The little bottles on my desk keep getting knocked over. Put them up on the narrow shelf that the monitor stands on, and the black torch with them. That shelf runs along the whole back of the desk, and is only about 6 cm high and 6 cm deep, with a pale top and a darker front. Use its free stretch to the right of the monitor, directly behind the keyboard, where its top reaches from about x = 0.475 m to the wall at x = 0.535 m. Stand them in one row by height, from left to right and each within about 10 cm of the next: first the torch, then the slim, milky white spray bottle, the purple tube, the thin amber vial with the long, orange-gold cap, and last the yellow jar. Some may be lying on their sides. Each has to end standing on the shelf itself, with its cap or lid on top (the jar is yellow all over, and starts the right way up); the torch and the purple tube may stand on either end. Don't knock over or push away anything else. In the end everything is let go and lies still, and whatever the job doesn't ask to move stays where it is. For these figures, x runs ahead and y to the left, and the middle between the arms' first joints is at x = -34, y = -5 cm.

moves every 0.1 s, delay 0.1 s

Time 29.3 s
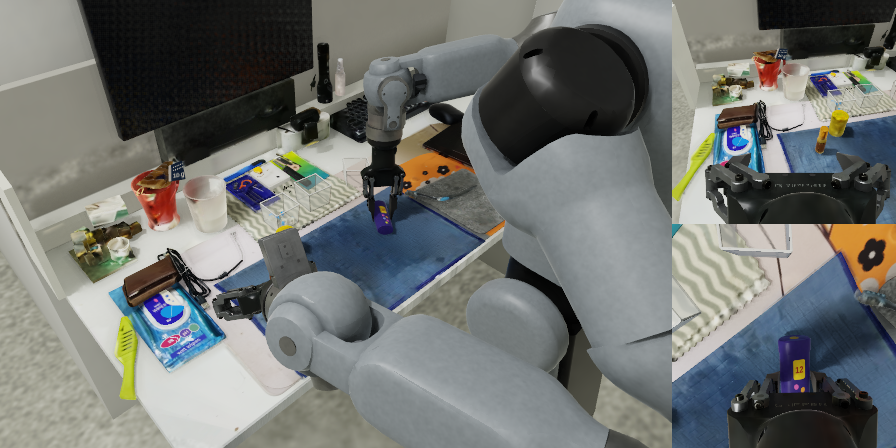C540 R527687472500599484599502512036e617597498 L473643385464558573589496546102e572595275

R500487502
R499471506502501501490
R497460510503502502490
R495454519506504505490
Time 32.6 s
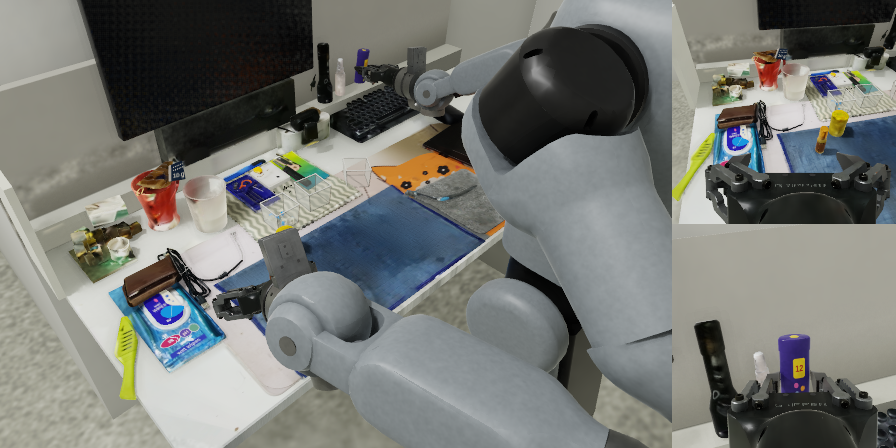C540 R520653599442513580581506558036e630592501 L473643385464558573589496546102e572595275

R504508502506495494490e501503499
R500504499502498498490e500502499
R499501499
hold
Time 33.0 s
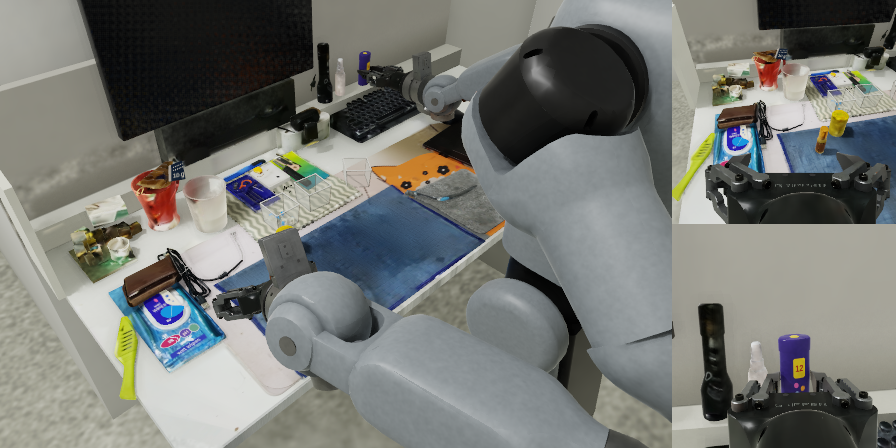C540 R522655600439512578579499561036e629594500 L473643385464558573589496546102e572595275

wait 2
R493502506
R488504513
R486507518
R487509520
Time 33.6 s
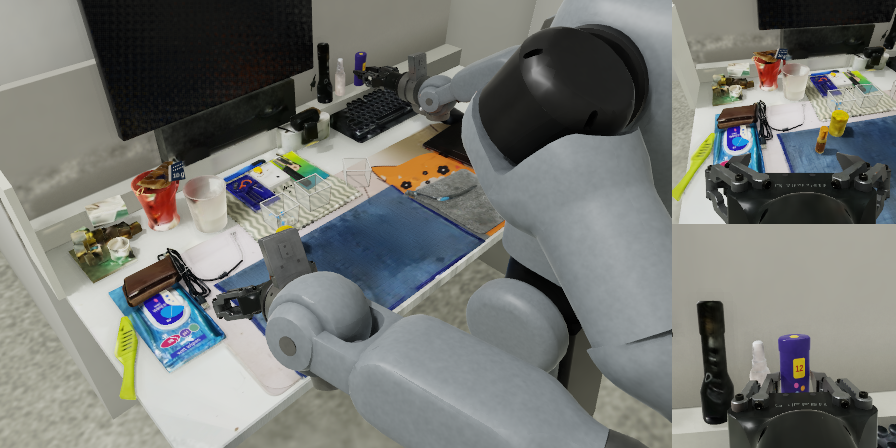C540 R516657604438512578578500562036e621597498 L473643385464558573589496546102e572595275

R491511517
R495514512
R501514508
R502510505
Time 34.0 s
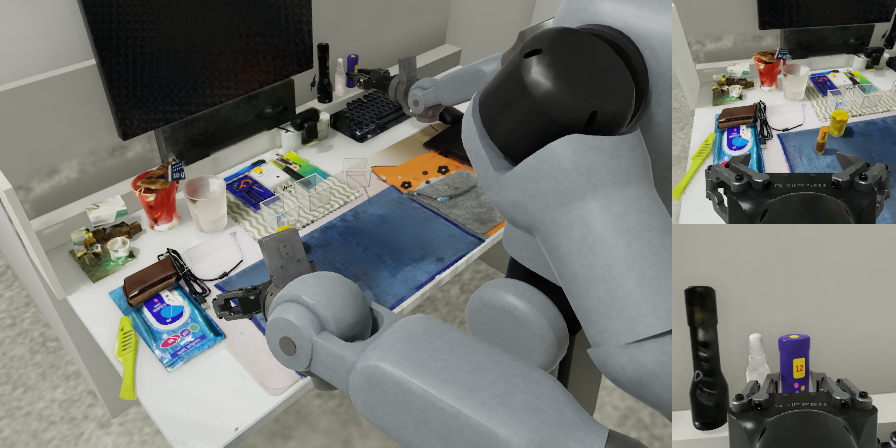C540 R513661607438512578578500562036e612600495 L473643385464558573589496546102e572595275

R502506504
R501504502
R501502501500500500514
R501501500500500500513
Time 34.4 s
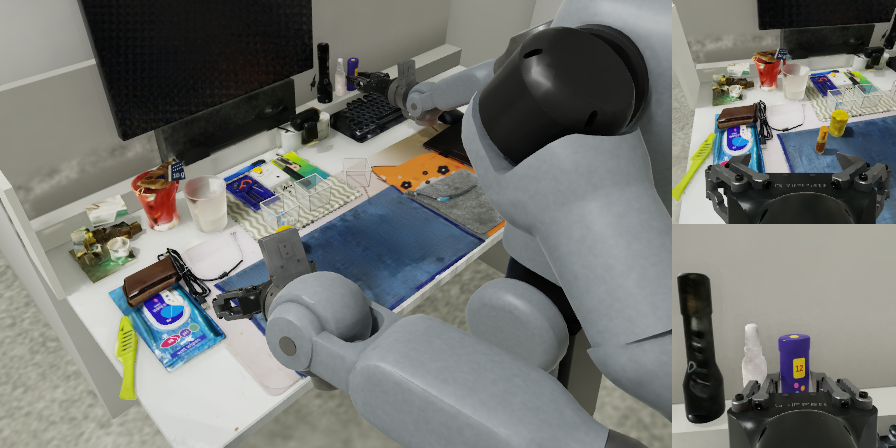C540 R514663608439512578579500562040e608602493 L473643385464558573589496546102e572595275

R501500500500500500512
hold
hold
hold
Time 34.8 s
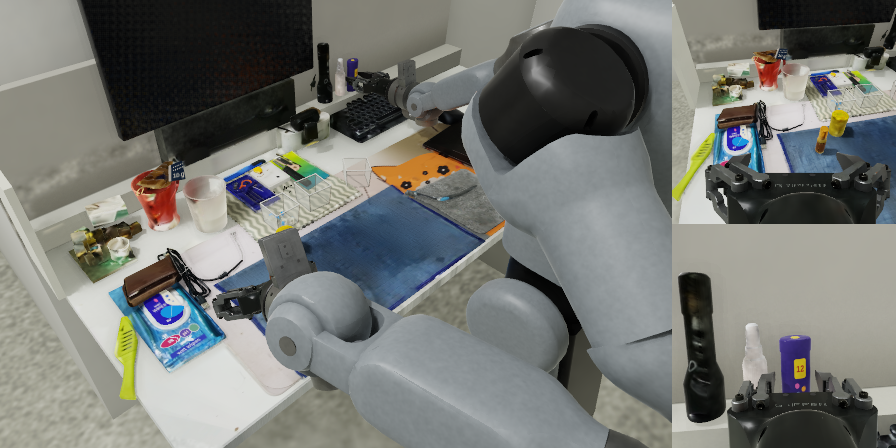C540 R514663608439512578579500562048e608602493 L473643385464558573589496546102e572595275

hold
R504495496
R507489491
R511477482
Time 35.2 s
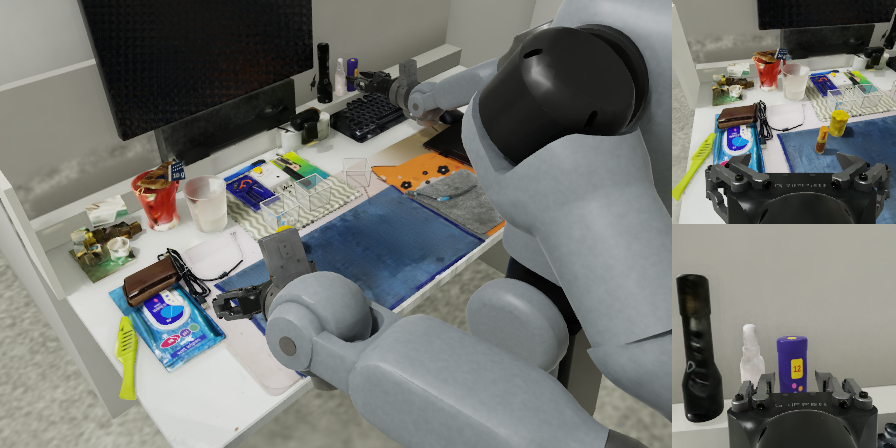C540 R517660606440512579580499560048e618598496 L473643385464558573589496546102e572595275

R512468474
R513462470
R512460469e553475508
R508463474e542480504
